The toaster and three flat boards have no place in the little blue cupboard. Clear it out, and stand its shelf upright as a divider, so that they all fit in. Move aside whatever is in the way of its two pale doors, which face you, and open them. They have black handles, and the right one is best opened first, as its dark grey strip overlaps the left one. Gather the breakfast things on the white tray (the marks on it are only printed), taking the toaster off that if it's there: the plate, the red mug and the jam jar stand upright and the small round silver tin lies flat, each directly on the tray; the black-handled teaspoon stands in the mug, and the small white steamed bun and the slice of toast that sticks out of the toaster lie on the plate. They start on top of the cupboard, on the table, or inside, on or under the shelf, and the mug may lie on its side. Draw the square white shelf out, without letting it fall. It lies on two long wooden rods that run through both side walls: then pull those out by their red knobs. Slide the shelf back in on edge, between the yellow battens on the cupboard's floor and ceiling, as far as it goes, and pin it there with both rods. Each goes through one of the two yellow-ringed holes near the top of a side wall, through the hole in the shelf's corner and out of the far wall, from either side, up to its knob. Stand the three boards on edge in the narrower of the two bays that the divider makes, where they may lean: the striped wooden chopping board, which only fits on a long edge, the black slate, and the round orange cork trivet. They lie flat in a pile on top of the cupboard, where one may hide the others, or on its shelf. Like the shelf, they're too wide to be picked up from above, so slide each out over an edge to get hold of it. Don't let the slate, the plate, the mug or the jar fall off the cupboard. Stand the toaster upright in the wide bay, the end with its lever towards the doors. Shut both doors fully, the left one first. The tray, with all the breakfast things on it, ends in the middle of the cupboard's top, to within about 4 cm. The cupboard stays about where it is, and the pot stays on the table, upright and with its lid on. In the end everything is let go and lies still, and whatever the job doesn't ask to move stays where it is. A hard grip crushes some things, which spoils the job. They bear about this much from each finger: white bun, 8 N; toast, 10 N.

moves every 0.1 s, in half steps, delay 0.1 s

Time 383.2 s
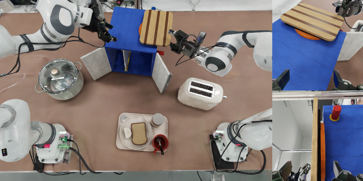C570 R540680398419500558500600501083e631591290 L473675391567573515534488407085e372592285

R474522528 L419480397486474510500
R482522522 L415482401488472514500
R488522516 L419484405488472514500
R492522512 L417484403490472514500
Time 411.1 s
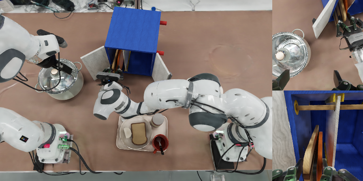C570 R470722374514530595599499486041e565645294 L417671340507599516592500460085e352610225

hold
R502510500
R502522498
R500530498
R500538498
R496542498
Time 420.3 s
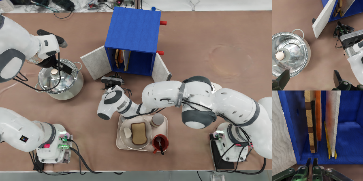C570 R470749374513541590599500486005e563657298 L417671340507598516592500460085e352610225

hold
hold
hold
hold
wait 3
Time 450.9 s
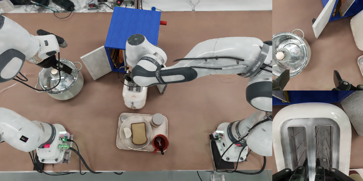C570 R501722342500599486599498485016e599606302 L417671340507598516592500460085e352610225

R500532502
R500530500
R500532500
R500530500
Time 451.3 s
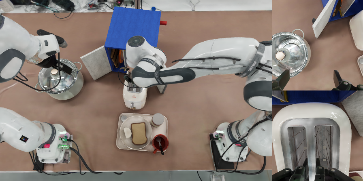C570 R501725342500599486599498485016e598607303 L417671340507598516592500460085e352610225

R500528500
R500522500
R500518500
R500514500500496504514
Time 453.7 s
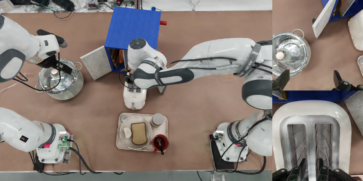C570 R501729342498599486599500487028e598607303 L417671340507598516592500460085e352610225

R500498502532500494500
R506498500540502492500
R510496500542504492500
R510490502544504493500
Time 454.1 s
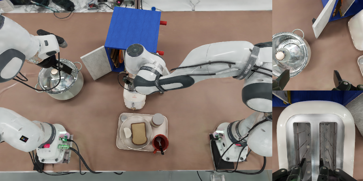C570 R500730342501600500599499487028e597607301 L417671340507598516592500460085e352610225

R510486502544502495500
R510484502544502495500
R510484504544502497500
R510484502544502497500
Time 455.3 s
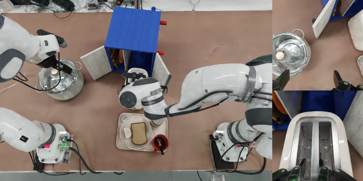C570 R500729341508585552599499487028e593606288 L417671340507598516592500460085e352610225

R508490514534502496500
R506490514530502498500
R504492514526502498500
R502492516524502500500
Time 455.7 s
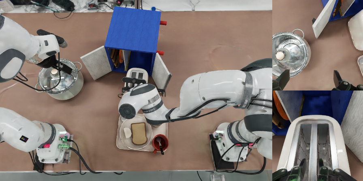C570 R501728341510579561599498486028e591606286 L417671340507598516592500460085e352610225

R500492516518500500500
R498492516516500500500
R498492516514500500500
R498492514514502502500
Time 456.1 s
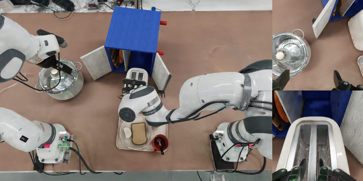C570 R501728341510576564599498487028e591607285 L417671340507598516592500460085e352610225

R498494512510502502500
R498494510506500502500
R498494510
R498494510
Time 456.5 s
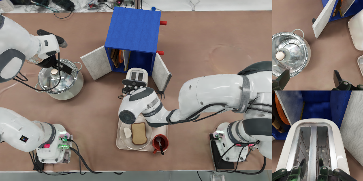C570 R501728342510574567599499486028e590607284 L417671340507598516592500460085e352610225

R498496504
R496496500
R496496498
R496496496
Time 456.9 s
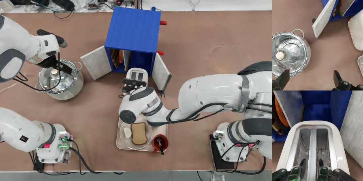C570 R501728343510573567599500486028e590607284 L417671340507598516592500460085e352610225

R496496498
hold
hold
hold
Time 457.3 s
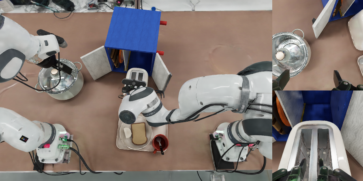C570 R501727343509573567599500486028e590607284 L417671340507598516592500460085e352610225

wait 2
R502500502
R502502504
R504502504
R502504506
R502504504500500500473
R502504502500500500473
R502504500500500500473
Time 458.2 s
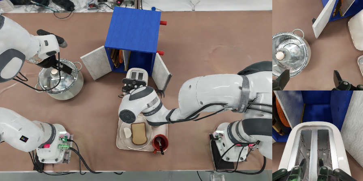C570 R501727344510573567599500486016e590607284 L417671340507598516592500460085e352610225

R502504500500500500485
R502504500500500500485
R502504500500500500485
R502504500
R502504500
R502504500
R502504500
R502504500
R502504500
R500490500
R500476500
R500462500
R500448498
R500436498
R500422498
R502412500
R504406504
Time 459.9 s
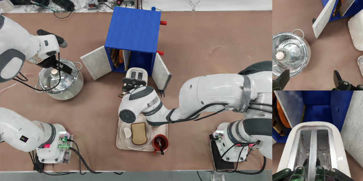C570 R500725344509573568599501486016e591606284 L417671340507598516592500460085e352610225

R508418508
R510434512
R512450514
R512458512
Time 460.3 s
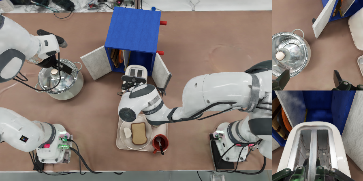C570 R500720345508572568599502486016e593605284 L417671340507598516592500460085e352610225

R512458508
R510458504
R508458500
R508458500
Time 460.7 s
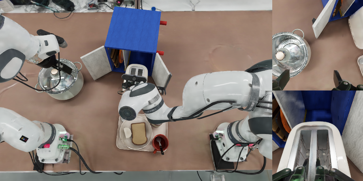C570 R500720346509572568599502486016e593605284 L417671340507598516592500460085e352610225

R508458500
R506460500
R504468500
R502480500
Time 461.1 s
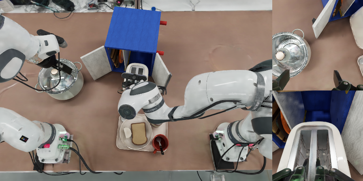C570 R501716346509573568599500486016e595604284 L417671340507598516592500460085e352610225

R502496498
R500508498
R500512496
R500512498
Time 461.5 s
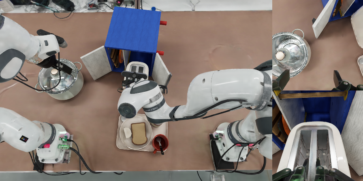C570 R501714346509573568599500486016e596603284 L417671340507598516592500460085e352610225

R500510498
R498508500
R496506502
R496504502
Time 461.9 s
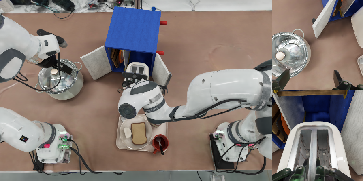C570 R502715346510573567599499486016e596603284 L417671340507598516592500460085e352610225

R496502502
R494500502
R494498502
R494498502
R496500514
R498502528
R500502540
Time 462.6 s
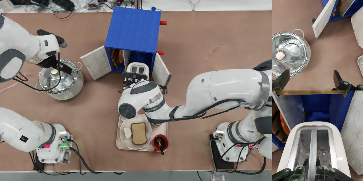C570 R502715347510573567599499486016e596603284 L417671340507598516592500460085e352610225

R499504550
R499504554
R497504554
R495502556504494498490
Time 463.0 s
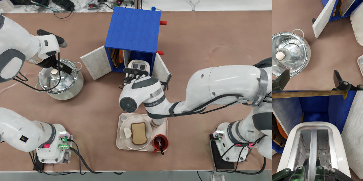C570 R503716353511574566599501483016e596603286 L417671340507598516592500460085e352610225

R495502556504494498490
R497500568504494498490
R499498580504492496490
R501496590506492496490
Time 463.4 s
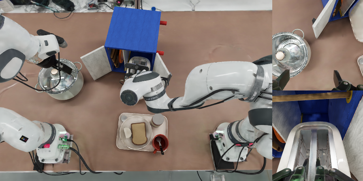C570 R504717360511575565599501483016e595604289 L417671340507599516592500460085e352610225

R501496598506492496490
R501496598506492498490
R501496596506492498490
R497496570506492498490
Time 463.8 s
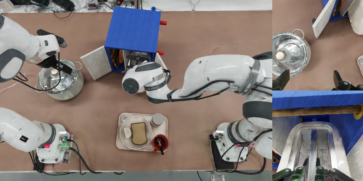C570 R506718373511575565599501483016e594606292 L417671340507599516592500460085e352610225

R497498562506494498490
R495500556506492496490
R491498544506492496490
R493500546506492496490
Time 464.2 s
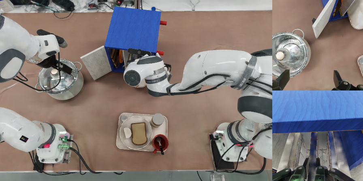C570 R507718380511575565599500483016e593607295 L417671340507599516592500460085e352610225

R493500546506492498490
R494500542506492498490
R494502540506492498490
R496504536506492498490
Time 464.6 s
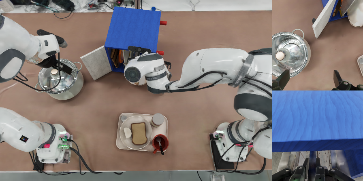C570 R508719384511575565598501483016e592608297 L417671340507599516592500460085e352610225

R494502528506492496490
R494502522506492496490
R492502518506492496490
R492504518506492498490
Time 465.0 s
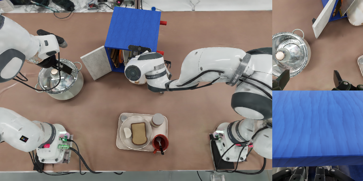C570 R508721386511575565599500483016e592609298 L417671340507599516592500460085e352610225

R494508516506492498490
R494510516506494498490
R496514516506494498490
R496514516506494498490
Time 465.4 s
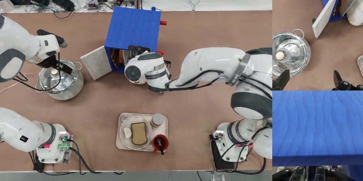C570 R507721386511575566599500484016e591609298 L417671340507599516592500460085e352610225

R496514516506494498490
R496512516504496498490
R496512516504496498490
R496512516504496498490
R496512516504496498490
R496512516504496498490
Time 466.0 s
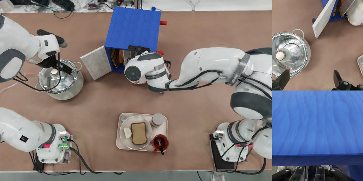C570 R507721386510574566599500485016e591610298 L417671340507599516592500460085e352610225

R498512514
R498510508
R496508502
R496508498
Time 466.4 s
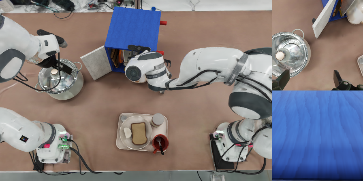C570 R507721389510573567599499486016e591610298 L417671340507599516592500460085e352610225

R496508496
R496508496
R496508496500500500514
R496508496500500500512
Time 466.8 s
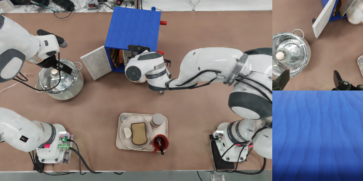C570 R507721389510573567599499486016e590610298 L417671340507599516592500460085e352610225

R496508496500500500512
R496510494500500500506
R500514486
R504512484
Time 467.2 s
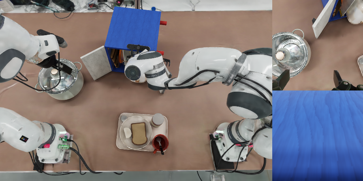C570 R506721390510572568599500486028e590611298 L417671340507599516592500460085e352610225

R506510484
R506510484
R506510484
R506510484
R506510484
R504498478
R504484470
R502470464
R502458460
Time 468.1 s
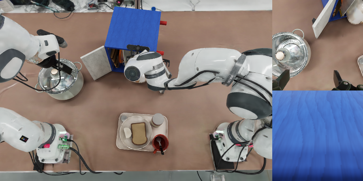C570 R506721389510572569599499486028e590611298 L417671340507599516592500460085e352610225

R501448442
R499440426
R497444404496502504540
R497454390496502504540
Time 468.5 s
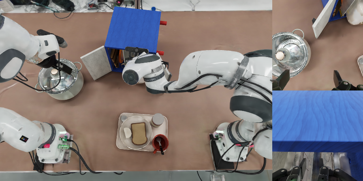C570 R504717383510571570599499487028e591609295 L417671340507599516592500460085e352610225

R499462382496502502540
R505472408496502502538
R509480412500504500526
R517488416502506498515
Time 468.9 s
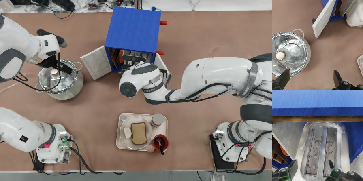C570 R500714368508570571599500488074e592606289 L417671340507599516592500460085e352610225

R517490408506504498500
R519488428
R517502432506502498500
R519518440508502498500
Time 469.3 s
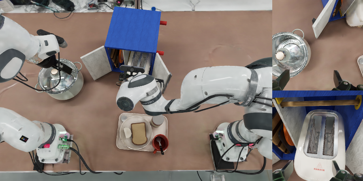C570 R499715356509568572599500487077e592606285 L417671340507599516592500460085e352610225

R517530440510502498500
R516554460510502496500
R516572480510502496500
R514586500508502496500
